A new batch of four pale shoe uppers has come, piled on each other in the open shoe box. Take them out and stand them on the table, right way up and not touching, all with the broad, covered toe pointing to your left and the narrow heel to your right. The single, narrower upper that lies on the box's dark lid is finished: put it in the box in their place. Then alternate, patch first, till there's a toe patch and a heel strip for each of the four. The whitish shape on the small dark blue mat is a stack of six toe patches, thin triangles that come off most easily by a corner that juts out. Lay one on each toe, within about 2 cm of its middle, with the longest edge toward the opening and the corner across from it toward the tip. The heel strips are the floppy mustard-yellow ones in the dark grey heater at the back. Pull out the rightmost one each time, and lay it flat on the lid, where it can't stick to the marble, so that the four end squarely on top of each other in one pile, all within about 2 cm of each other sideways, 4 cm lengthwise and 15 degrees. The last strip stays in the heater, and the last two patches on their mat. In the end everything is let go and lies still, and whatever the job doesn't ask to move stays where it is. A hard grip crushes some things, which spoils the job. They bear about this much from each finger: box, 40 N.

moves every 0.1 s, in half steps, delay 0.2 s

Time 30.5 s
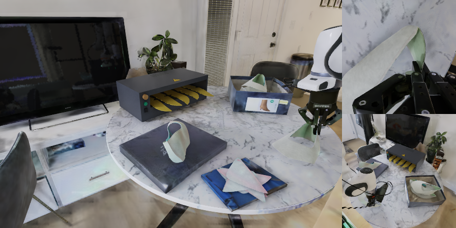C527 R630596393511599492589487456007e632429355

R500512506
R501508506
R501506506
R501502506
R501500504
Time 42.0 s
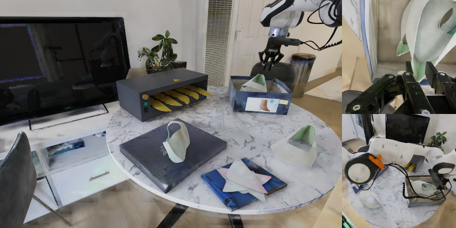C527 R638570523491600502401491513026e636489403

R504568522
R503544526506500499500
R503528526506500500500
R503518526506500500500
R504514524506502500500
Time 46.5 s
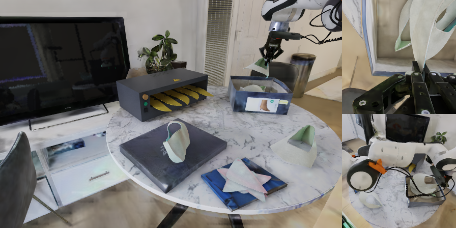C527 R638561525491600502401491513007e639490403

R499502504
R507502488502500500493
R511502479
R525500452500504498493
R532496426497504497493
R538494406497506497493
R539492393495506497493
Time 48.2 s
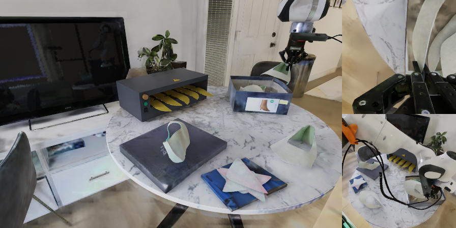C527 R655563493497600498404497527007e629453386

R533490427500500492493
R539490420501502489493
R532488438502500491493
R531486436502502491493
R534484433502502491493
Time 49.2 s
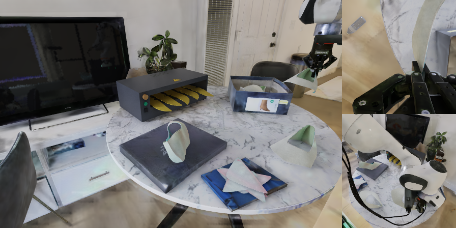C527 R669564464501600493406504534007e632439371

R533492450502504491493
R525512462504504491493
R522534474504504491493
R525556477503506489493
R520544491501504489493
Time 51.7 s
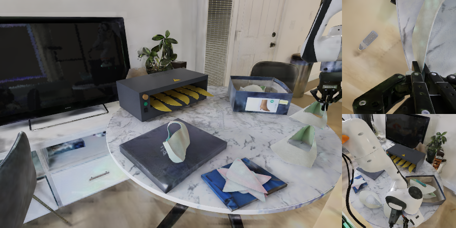C527 R676597445507599489410511541007e631448382

R506510540506494500493
R504508540504494499493
R504508540504494499520
R505508534504496499520
R504508524502496500519
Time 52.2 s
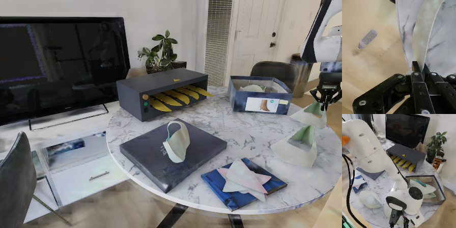C527 R676598447507599491409510540007e631449383

R503508512502498500510
R503504503
hold
R497498497
R497496497
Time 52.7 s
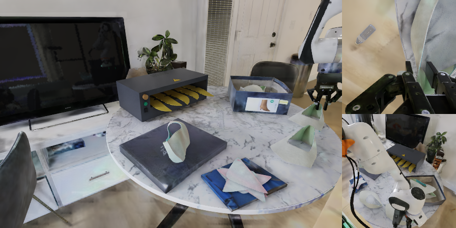C527 R677599451508599492408510539026e632451384

R497496497
R497496497
R497496497
R497496497
R497496497
R497496497
R497496497
R497496497
R497496497
R497496497
R497496497
R497496497
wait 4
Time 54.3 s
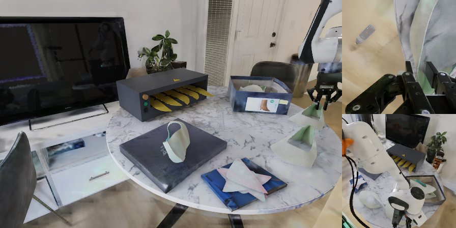C527 R676599450507599492408510539026e632450384

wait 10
R502474501
R502446500
R493402504498498500500
R482366501494496501500
R448360513491496504500
R420366525491496504500
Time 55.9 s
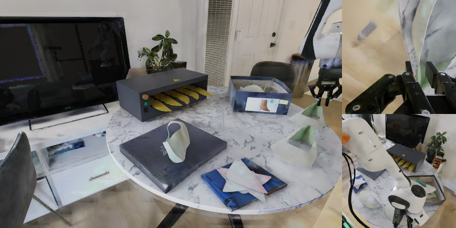C527 R677587453509599493408511537026e631446379

R406408535491496504500
R408446542490496501500
R416476544489498499500
R446496532488500495500
R450504538488498495500
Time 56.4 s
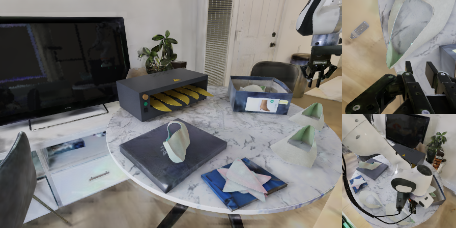C527 R661572459504600492406507533026e629439371

R447510543488498493500
R437512551488498493500
R447512545490500494500
R444512547490500494500
R441512550490500494500
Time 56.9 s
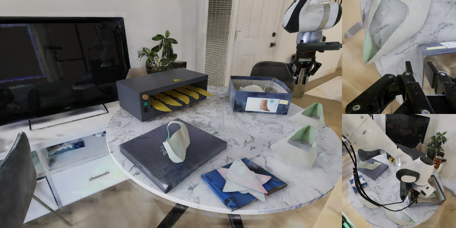C527 R649571465504599489405507529026e625442373

R430512555488498495500
R442512546490500494500
R438514549491500496500
R434516550491500496500
R426516556489500497500
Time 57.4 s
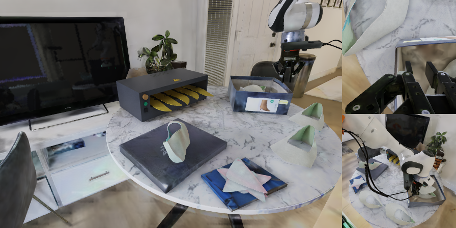C527 R636571473506599487404509525026e621448378

R440514547491502496500
R436516549491502496500
R432518550491502498500
R421518555489500499500
R435518546491502498500
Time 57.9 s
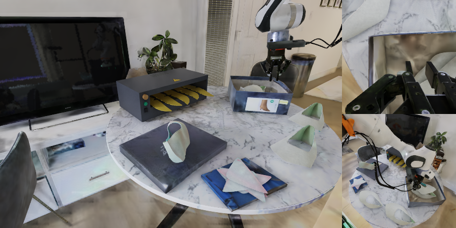C527 R626571480507599485403510522026e617454382

R434520548489502499500
R431522551489502499500
R422520557490500501500
R438520549492502500500
R440522548492502500500
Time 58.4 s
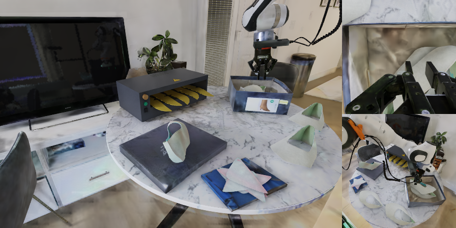C527 R613571488507598482402511518026e614462387

R443522544492504500500
R445522543492504500500
R448522540492504500500
R457522534492504500500
R471522524494504500500
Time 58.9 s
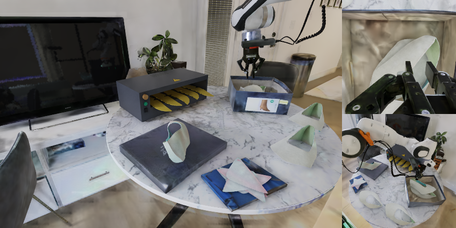C527 R602571495508598481402511516026e614473392

R476520521494504500500
R479520516494506500500
R479516514494506501500
R478518512494506501500
R480518511494506501500
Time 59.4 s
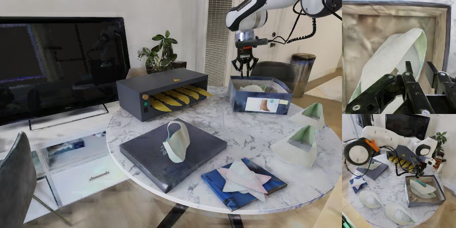C527 R597572498509598480402512514026e615484396

R480518509494506501500
R484518508494506501500
R489520505496506501500
R497520503496508501500
R500520500496508501500
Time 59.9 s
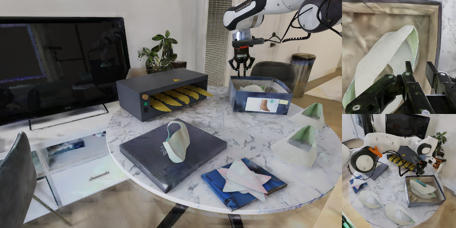C527 R594572500508597479402511513026e617493399

R501516496496508501500
R500514494496508499500e512532505
R498510499e509522504
R497500505
R496488507
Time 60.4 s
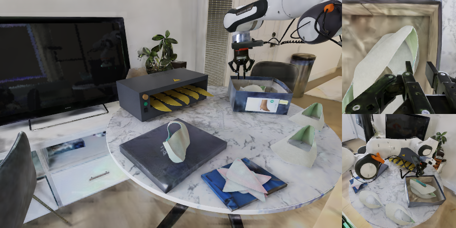C527 R595576499507597475402511516026e620500401

R496482507e493490498
R495486503e491484496
R494494500
R497500497
R499502496e491482496
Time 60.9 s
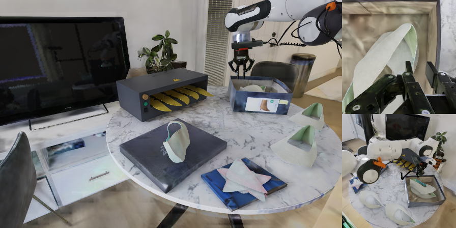C527 R594574501507597477402511517026e621503401

Re491482496
Re491482498
Re493482498
Re493482498
Re493482498
Re493482498
Re493482498
Re493482498
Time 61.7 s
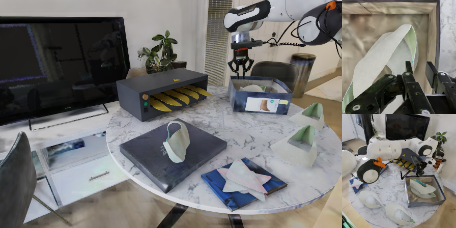C527 R594574500508597477402512516026e621503401

Re493482498
Re493482498
Re493482498
R501516498
R500536494
R503562487
R505582486e474428486
R504570484e476428488
R508550482
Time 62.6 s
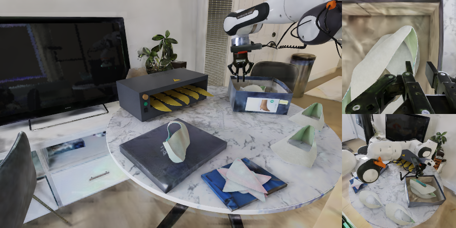C527 R594581500508597477402512517026e620501401

R509524487
R509508496
R509500502
R507500504
R504500507
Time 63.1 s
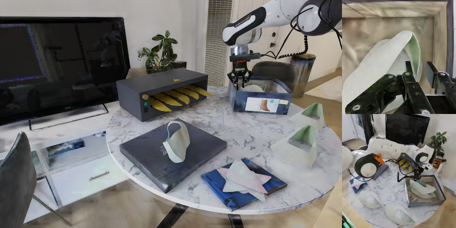C527 R595589496509596475403514518026e617496400

R504502507504496501500
R502502510504496501500
R502502510504496501500
R502500508502496501474
R501500506502498501474
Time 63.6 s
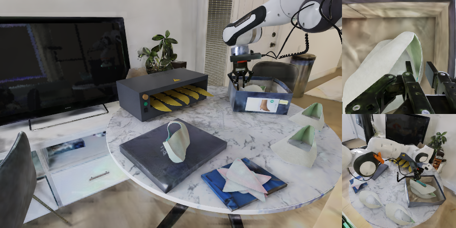C527 R595589496510597476402514517026e617494399

R499500502500500502476
R496500501500500502486
R496500499499500502493
R496500499500500502493
R498500499500500502493
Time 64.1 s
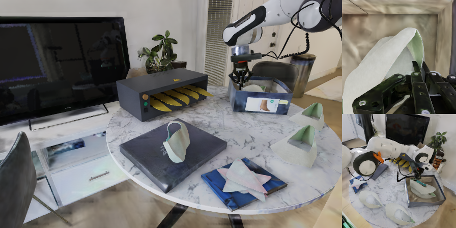C527 R595589497509597477402513516007e617493399

hold
hold
hold
hold
R500472500
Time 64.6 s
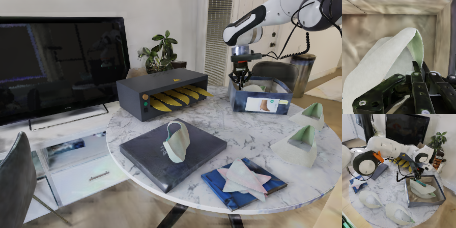C527 R595589497509597477402513516007e617492399

R500446502
R500404500
R501372498
R502358491
R503356489
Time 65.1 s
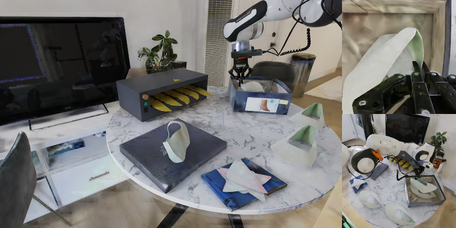C527 R595580499508598479402511516007e617488398

R505402488
R508446490
R508484492495500495493
R509506494495500495493
R509510496497500495493
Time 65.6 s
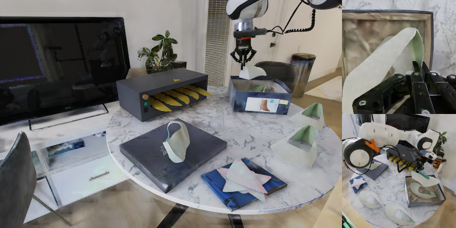C527 R594560497507597479402510516007e618479396

R508508500
R507506502
R507504502
R505500505
R504498507
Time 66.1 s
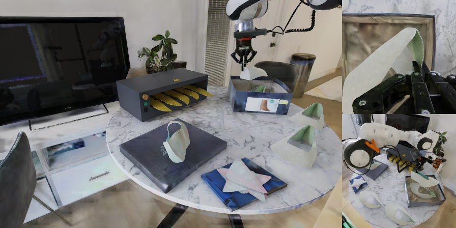C527 R595562496507597477402511516007e618480397

R501498506
R501498504
hold
hold
hold
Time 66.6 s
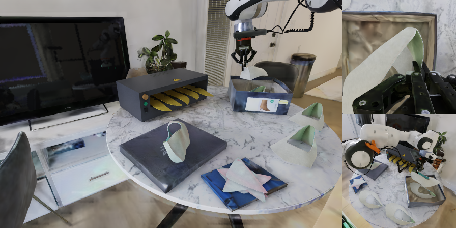C527 R595562497509597477402513515007e617480396

hold
R502500485500486502493
R503500472500470502493
R504500458503454503493
R500496444503446505493
R499490430502442508493
R502486421502440508493
R503488415501440510493
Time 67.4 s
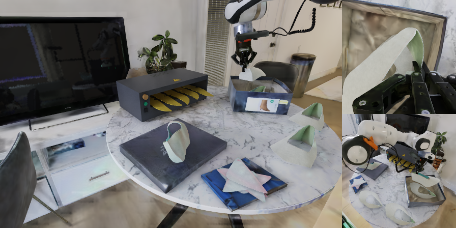C527 R596563495515597483401513491007e616472392

R504490412501440510493
R504492410501440510493
R504492412501438510493
R502492413501438512493
R502492413501438512493
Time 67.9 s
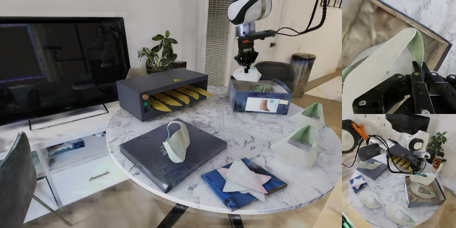C527 R597563487517598488408511461007e616459385

R503492415501438512493
R503492415501438510493
R501492415501438510493
R501492417501438512493
R502490419501438512493
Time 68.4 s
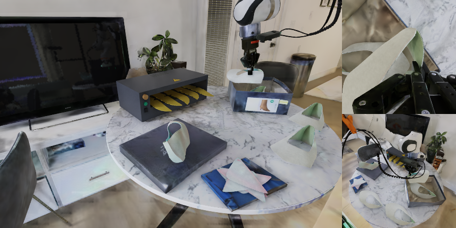C527 R598563476516598493429506430007e619447377

R504490420501438512493
R504490420501438512493
R505490422501438512493
R505490422501438512493
R505490422501438510493
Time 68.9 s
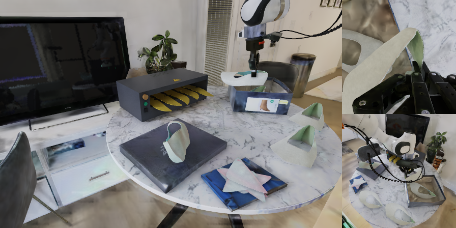C527 R598563468514599496454503411007e622441370

R505490422501438510493
R505490424502440510493
R505490424501440510493
R507490424501438510493
R508488426501438510493
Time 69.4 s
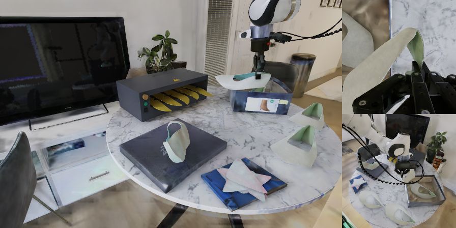C527 R599563459511599497487499401007e626435364

R506488426501438510493
R506488426500440508493
R504490427500440508493
R504490427500440508493
R504492427500440508493
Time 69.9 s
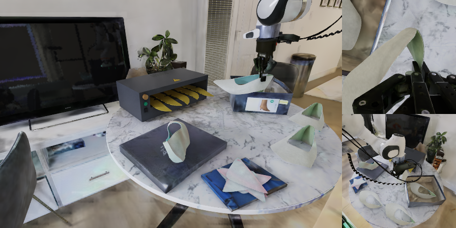C527 R600563449509600497525495403007e629431358

R506494426500440508493
R506496426500440508493
R504500429498440509493
R505504431498440509493
R504512435498440509493
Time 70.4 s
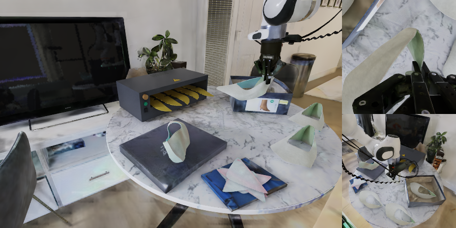C527 R601563440509600496554492416007e631429353

R503518439498442509493
R503526446498442509493
R500532452498442509493
R500542461500448508493
R500550467500456506493
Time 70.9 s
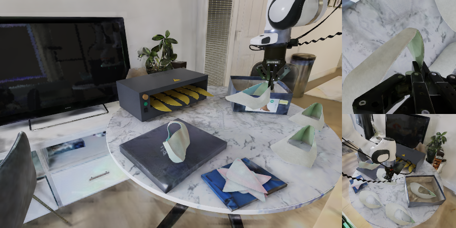C527 R602567433509599495580490440007e631428352

R500572475501470506493
R499590482501482506493
R499600488503488503493
R499598490503492503493
R500588492503492503493
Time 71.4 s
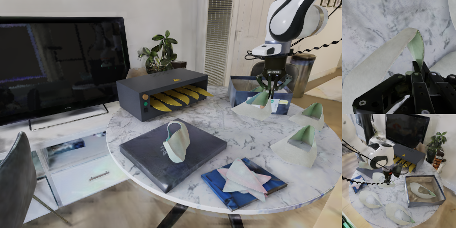C527 R602581430508600495588490454007e629431358

R499572494503494503493
R500556498503496503493
R498542500505496503493
R498530500505498503493
R498524500
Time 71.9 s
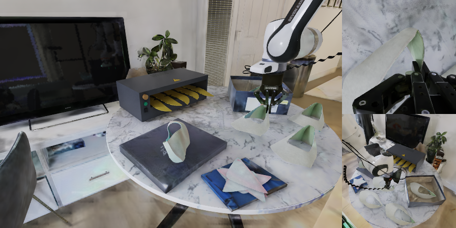C527 R602592429508600494589490456007e626436366

R500522500
R500520500
R501518498
R501516498
R501514498
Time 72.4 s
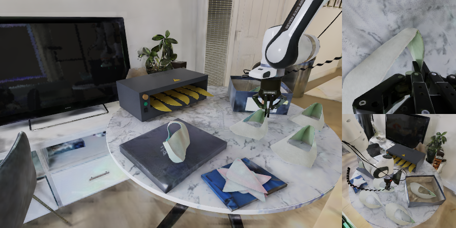C527 R602596429508600494590490457007e624439369

R501510498
R501508498
R501504498
hold
hold
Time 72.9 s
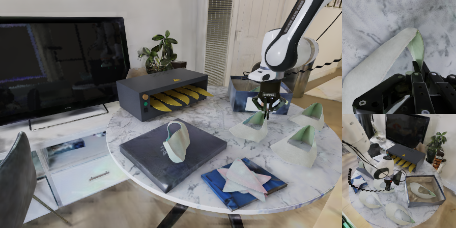C527 R602599429508600494590490457007e624440371

hold
R503500495504500501520
R504500491502500501520
R504498491500500502519
R502498493500500500510
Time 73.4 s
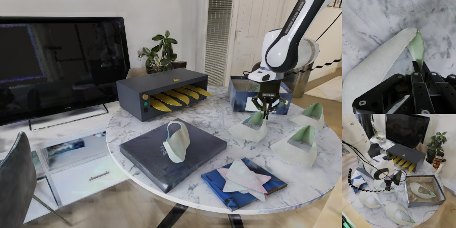C527 R602599429507600496590492457021e624440371

R501496496
R500494498
R498494499
R498494499
R498494499
R500494498
R500496498
R500498498
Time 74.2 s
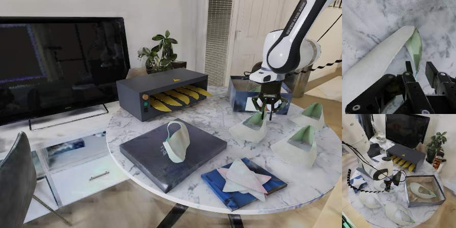C527 R602599429507600497590492456026e624440371

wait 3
R500474498
R500448498
R500406502
R503372505
R516362531500502500500
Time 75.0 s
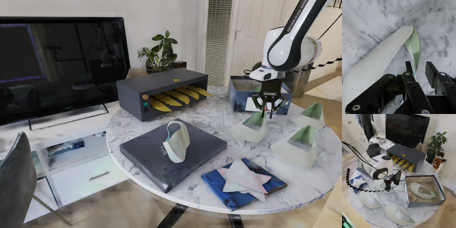C527 R602594430508600497590492457027e626437367

R528366553
R537404571500502502500
R537444586
R534476592
R533500597497498503500
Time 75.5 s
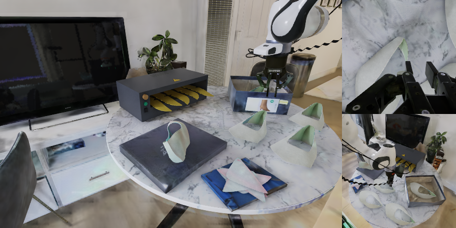C527 R607572439509600500588492454026e631430357

R530512602
R529520604
R530524608494498501500
R528524610
R529524612497498503500
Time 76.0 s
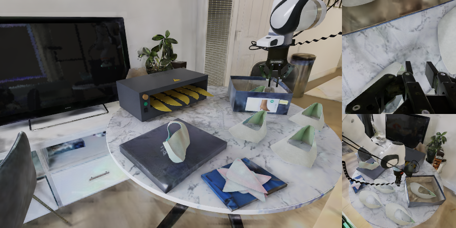C527 R614569454510599502588492453026e632433362

R529522612
R531524612
R530524610497498503500
R529524612
R527526613
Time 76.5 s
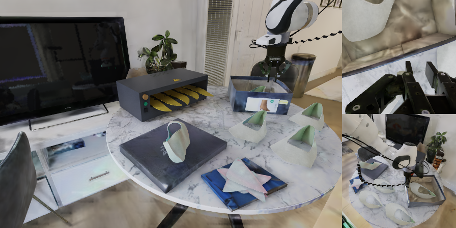C527 R621569471511599503587492452026e633439372

R527526611495498503500
R527526613497498505500
R527528613497498505500
R527528613497498505500
R527532611495498505500
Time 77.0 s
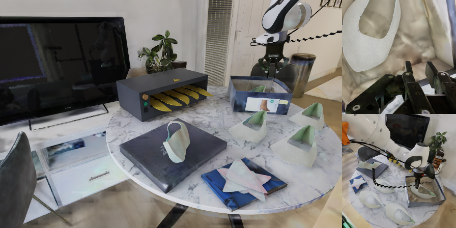C527 R629568490513599504586491451026e634449382

R525536613495496505500
R525540611496496507500
R512540586496496507500
R509552574496496507500
R502560564498496507500
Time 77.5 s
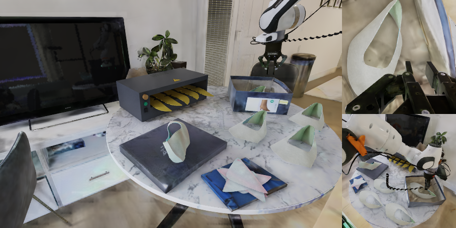C527 R636569506514599505586490450026e636460391

R500564558498496507500
R501562553498496509500
R501558545496496507500
R498546533496494509500
R494544524496494509500
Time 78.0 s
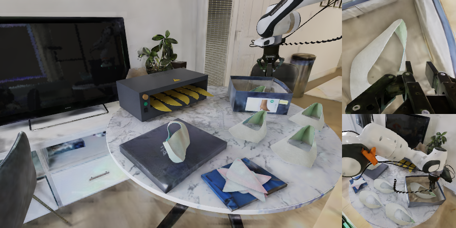C527 R638575514515599505585490449026e637469397

R490544517496494509500
R488544511496494509500
R488546509496496509500
R487548507496496509500
R487548507496496509500
